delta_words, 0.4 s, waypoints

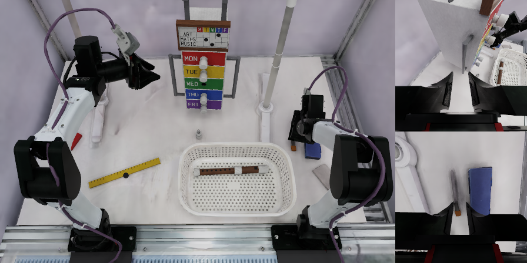R 337 915 517, 14 83 54, 97 0 -24, 32. L -148 662 607, 87 20 46, 47 0 -88, 38. Camera 944, -2 86 51, 100 2 0

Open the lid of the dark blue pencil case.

R right 34 up 39 away 2 tipaway 4 ccw 5 tipright 1 open 33 L right 0
